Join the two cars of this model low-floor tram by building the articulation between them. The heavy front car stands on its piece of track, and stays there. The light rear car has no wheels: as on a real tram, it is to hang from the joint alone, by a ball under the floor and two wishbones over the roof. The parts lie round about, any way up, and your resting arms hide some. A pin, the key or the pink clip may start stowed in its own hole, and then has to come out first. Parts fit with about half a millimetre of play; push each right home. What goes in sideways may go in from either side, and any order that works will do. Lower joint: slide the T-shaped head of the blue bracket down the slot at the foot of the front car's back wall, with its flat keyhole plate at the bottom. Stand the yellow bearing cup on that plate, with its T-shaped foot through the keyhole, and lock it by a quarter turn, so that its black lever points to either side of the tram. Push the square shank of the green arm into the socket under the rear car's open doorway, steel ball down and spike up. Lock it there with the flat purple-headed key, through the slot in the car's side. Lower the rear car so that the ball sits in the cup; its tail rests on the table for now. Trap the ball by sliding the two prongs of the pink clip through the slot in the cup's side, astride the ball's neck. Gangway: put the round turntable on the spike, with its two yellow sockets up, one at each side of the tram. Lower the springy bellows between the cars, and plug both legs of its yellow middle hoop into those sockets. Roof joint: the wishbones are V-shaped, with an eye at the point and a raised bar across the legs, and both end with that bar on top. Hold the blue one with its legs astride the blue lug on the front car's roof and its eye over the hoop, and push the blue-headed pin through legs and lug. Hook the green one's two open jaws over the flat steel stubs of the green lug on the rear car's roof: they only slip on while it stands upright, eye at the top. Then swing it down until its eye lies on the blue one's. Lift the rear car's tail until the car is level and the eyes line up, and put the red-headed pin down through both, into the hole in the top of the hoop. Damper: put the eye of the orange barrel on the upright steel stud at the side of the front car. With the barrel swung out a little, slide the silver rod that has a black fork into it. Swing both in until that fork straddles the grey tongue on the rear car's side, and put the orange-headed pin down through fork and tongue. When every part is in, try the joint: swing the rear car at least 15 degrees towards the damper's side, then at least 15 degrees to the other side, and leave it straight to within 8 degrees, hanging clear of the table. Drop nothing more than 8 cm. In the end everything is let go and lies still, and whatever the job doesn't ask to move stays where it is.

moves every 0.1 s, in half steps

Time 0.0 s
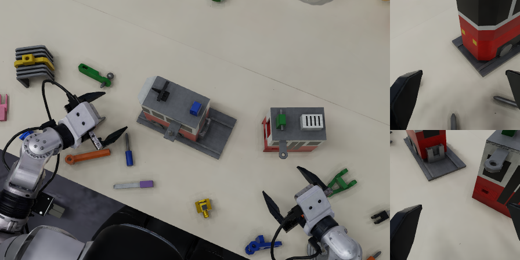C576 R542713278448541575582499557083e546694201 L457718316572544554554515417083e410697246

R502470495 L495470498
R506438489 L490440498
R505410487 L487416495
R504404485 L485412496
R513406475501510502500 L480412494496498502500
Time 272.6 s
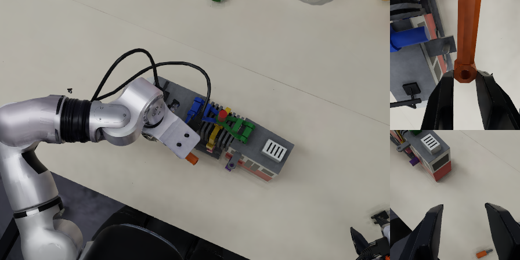C576 R566672255476569568594501533041e548651191 L481695297504600495439498421019e436646289

L534496522513516510490
L515508520511508506490
L512516517509504500490e514492498
L508510514505500498490e505492498
L507502506
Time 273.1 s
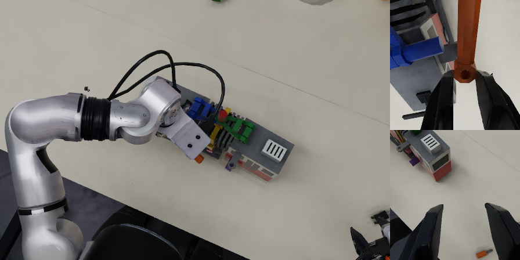C576 R566672255476569568594501533041e548651191 L484698300498600499434498425019e442645290

L506496504
L508492503
L508492503
L506492504
L506492504
L505494502
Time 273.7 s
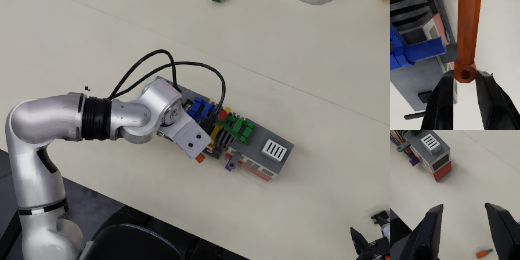C576 R566672255476569568594501533041e548651191 L485698300498600500434499425019e443645290

L503496501
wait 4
L500502500
L500506500
L500510500
L499512498
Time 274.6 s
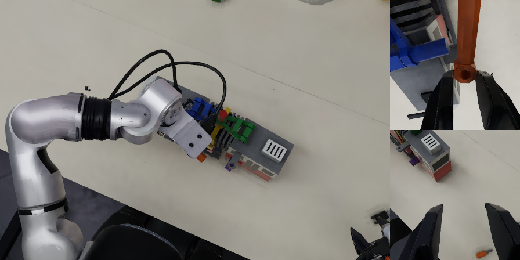C576 R566672255476569568594501533041e548651191 L485698300499600501433500425020e443645290

L497514499
L499514498
L499514498e501496497
L499514498e501494497
L497516497
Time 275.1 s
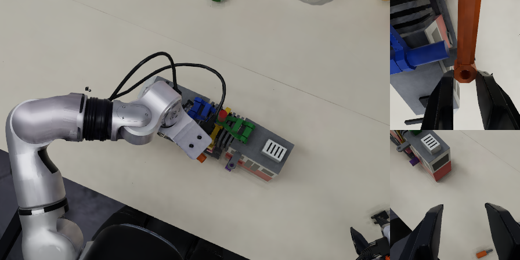C576 R566672255476569568594501533041e548651191 L485700300500600501434500425020e443645289

L497516497
L497512499
L498510501
L498506501
L498506501
L498506501
L498506501
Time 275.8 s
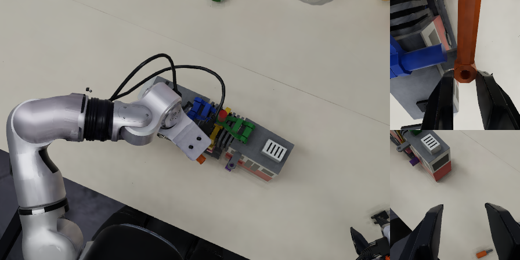C576 R566672255476569568594501533041e548651191 L485702300499600500434500425020e443645290

hold
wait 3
L500504500
L500510500
L500512500
L500512500
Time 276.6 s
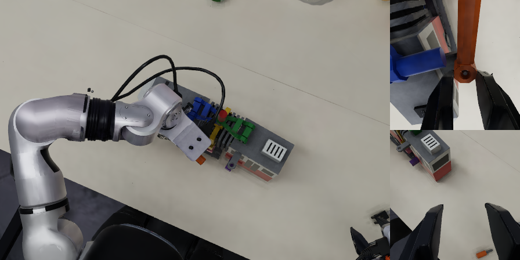C576 R566672255476569568594501533041e548651191 L485704300499600500434499425020e443646290

L500512500
L500512500
L500508500
hold
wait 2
R504510505493492490495 L500502500500500500514
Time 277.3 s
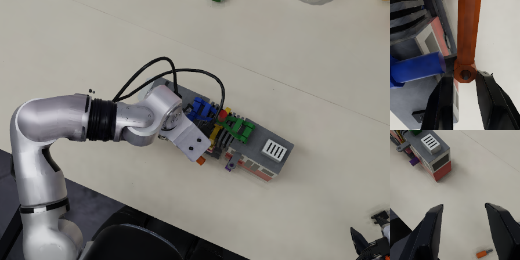C576 R566673255476569568594501533040e548651191 L485705300499600500434499425020e444647290

R510522509489484481495 L500500500500500500514
R521540513481472467500 L500498500500500500512
R526550510475464458500 L502496499
R533560510472456451500 L502480499
R537566504472450447500 L502464499
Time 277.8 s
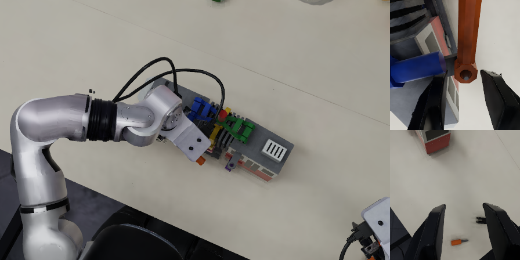C576 R569681258480583552583486553036e551649196 L485705300499600500434499425032e444647290

R539570498472446447500 L501450502
R540568496473446444500 L501448502
R541568493476444445500 L496444502497490493500
R540566491478442444500 L492442501496480486500
R542568490479442443500 L474438509493464475500
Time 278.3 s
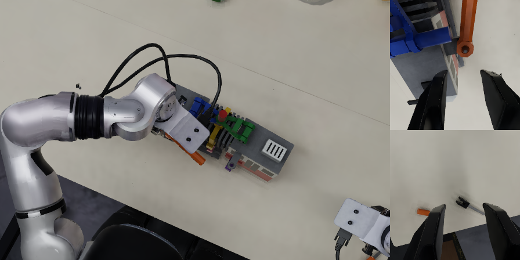C576 R576696258499596528545475586036e554648203 L484695301502600501437502422032e441642288

R542566490479442443500 L459436516491456465500
R539564489481442443500 L431442528486448454500
R540562491483442442500 L417448534483446446500
R541562493484444439500 L403460538484444444500
R543560499484446439500 L399464538486444443500
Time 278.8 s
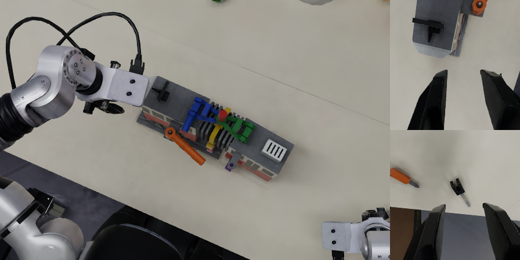C576 R584711256529594520494481598036e556650206 L467684309534594499478507403032e419645279

R543550503487452440500 L396464533491442445500
R542542506490458443500 L397464528493440449500
R537530510493466449500 L401466519497440453500
R533524511495470454500 L406468515499442457500
R534520513497480469500 L420472507500448465500
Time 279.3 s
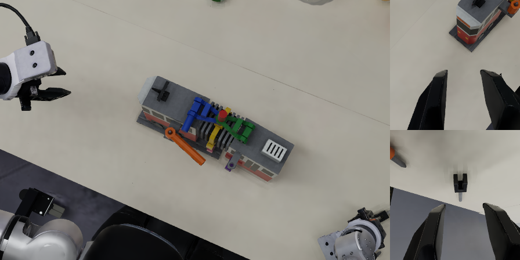C576 R591723258556579526458500591036e558654212 L441676316562575524533503406032e405650261

R533522511500490480500e507528516 L432476504499454472500
R531510506501498488500e503520507 L462484499499474483500
R523492507505500491500 L488490499500490491500
R514480516506498493500 L502494499
R509488505 L504494498
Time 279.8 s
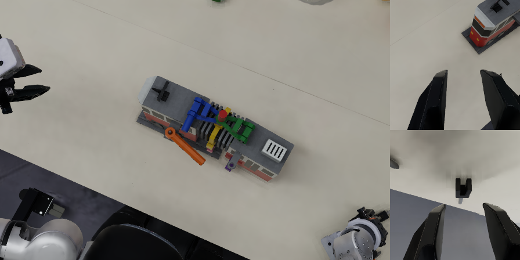C576 R594727259559576527456503590036e559658214 L434674316563569534548499412032e403651256

R508490503 L505494498
R507490501 L505494498
R506494499 L504496498
R504496498
R504498498
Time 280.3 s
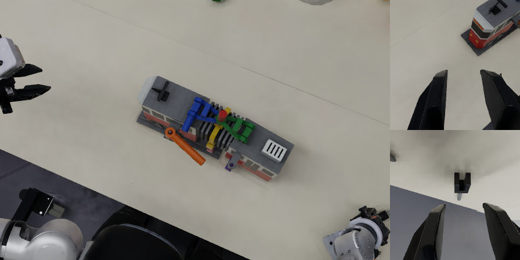C576 R594726259560575528455502589036e559658214 L434673316564568534548499412032e403651256

hold
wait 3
R507510501
R513518505503500501500
R517526508
R518526507
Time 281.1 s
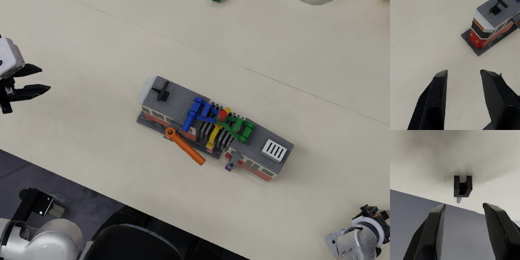C576 R597728261560574529454502589036e559660216 L434673316564568534548499412032e403651256

R514518502
R513514501
R511516500
R509518500
R511516500
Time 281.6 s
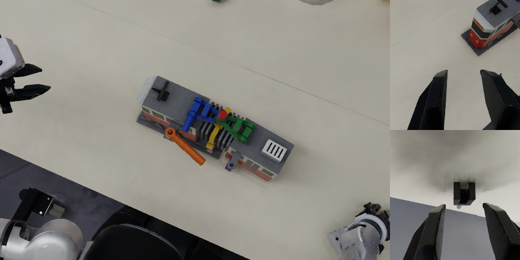C576 R599731262560574529454502589036e559662219 L434673316564568534548499412032e403651256

R511516500
R509518500
R506514499
R504508498
R503504497
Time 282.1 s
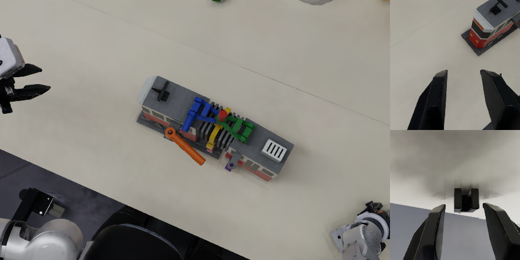C576 R601733263560574529455502589036e559664221 L434673316564568534548499412032e403651256

R500504496
R498504496
R499504498
hold
hold
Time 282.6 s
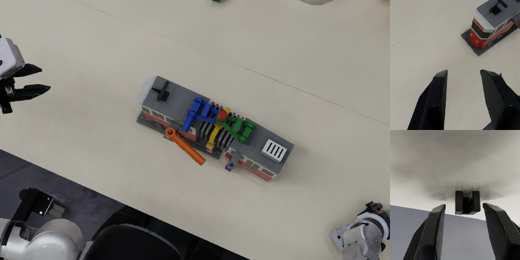C576 R601734262560575529455502589036e559664221 L434673316564568534548499412032e403651256

hold
R499500498500502500464
R499500498500502500464
R500500500500500500478
R498500501500500500483
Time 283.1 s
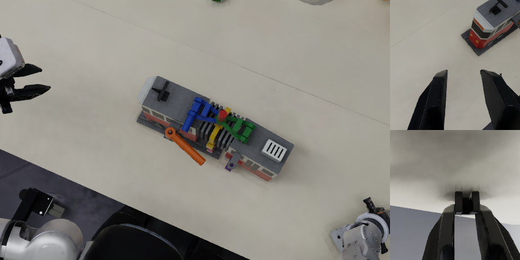C576 R601734262560575529456501590017e559664221 L434673316564568534548499412032e404651257

R498500501500500500483
R500500500500500500483
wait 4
R500480500 L514492518507504510500
R500462500 L527484536515506520500
R489448505501496506490 L544474555527516527500
R482446508500492511490 L553468562537524530500
R457436517502486523490 L565466554546540526500
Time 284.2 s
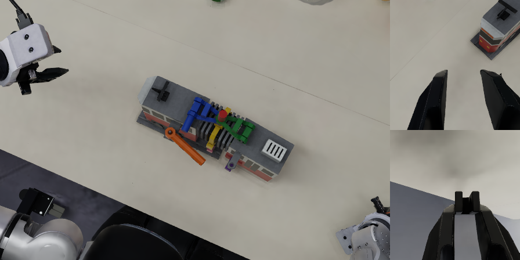C576 R601725262558576529456499590017e559659217 L442671323559573536536515408032e406649264

R440426522503482531490 L571468543552550519500
R412416528507478545490 L575476522553556507500
R384418534507474556490 L577486506550560500500
R369418536510474561490 L580490484548562490500
R359420538511472565490 L583490470547564484500
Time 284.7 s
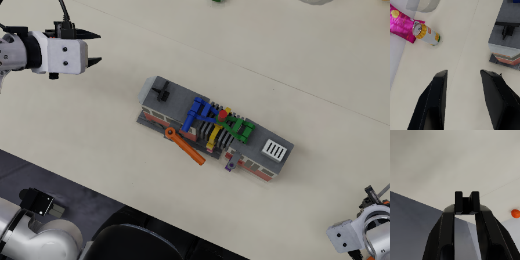C576 R581706268523589539447478582017e556650209 L460668327572561533493553416032e409649269

R361420537514474566490 L582492453544566476500
R359420538517474564490 L579494441540564472500
R356420539520474565490 L576494425537566466500
R353420538520474565490 L572492416535566461500
R350420537520472565490 L567490403531566456500
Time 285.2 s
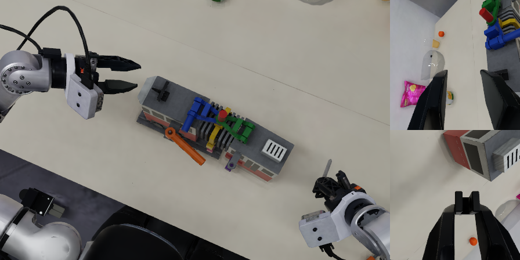C576 R556692274479585548451448570017e556648209 L475669315591540510474575439032e410650271

R349420534521472567490 L559490395528564455500
R348420532521472567490 L549486389522558451500
R347416530524472568490 L546484386517556449500
R354418525523472566490e508516527 L536480397510546452500e512532523
R360420520523472566490e508520534 L530476408504538455500e511534519
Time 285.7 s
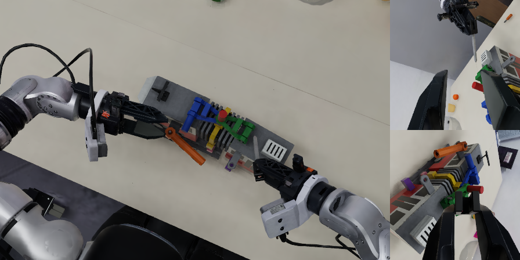C576 R523678280431554548475420554017e557649215 L487669291595504470483590460032e414656278

R374414516525474561490 L520464430504524459500
R387412512526476554490 L518462442504518463500
R410432505518480547490 L524474459500510476500
R426444502513484540490 L533482470501506487500
R456460500509490525490 L524486485501502493500
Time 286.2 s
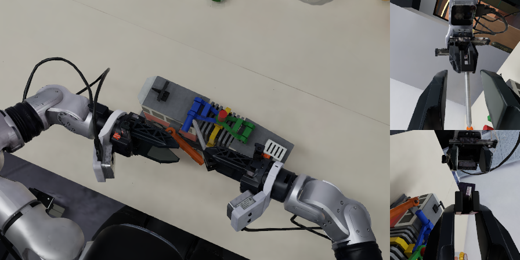C576 R504667283412523542496409541017e558652222 L492665281590486460497592461032e416660281

R478474499506494513490 L510490493
R491482500503498507490 L502492499
R493484499502498505490 L501494497
R493486499502498505490 L501494497
R493486499 L501494497
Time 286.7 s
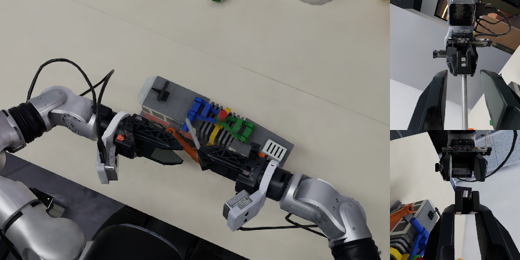C576 R501665283410518540499408540017e558653223 L493664280590485459498592461032e416660281

R496490500 L500494500
R497492499 L498496501
R497496499
hold
hold
